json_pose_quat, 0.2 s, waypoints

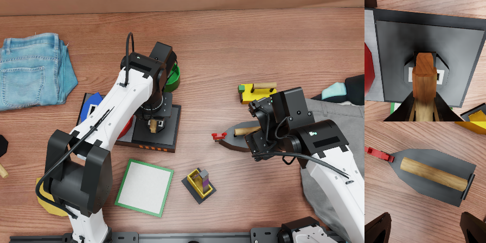R 247 -173 149, 30 14 -94, 43 -90 0, 67. L 330 100 107, -2 2 -100, -9 -100 -1, 17. Camera 25 31 893, 34 -1 -94, -3 -100 0
{"right": {"position": [0.247, -0.173, 0.149], "rotation": [0.035, -0.961, -0.219, -0.163], "gripper": 0.067}, "left": {"position": [0.330, 0.100, 0.107], "rotation": [0.008, -0.999, 0.046, 0.013], "gripper": 0.017}}

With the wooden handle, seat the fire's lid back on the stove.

{"right": {"gripper": 0.068}, "left": {"position": [0.331, 0.099, 0.129], "rotation": [0.006, -0.999, 0.050, 0.009], "gripper": 0.000}}
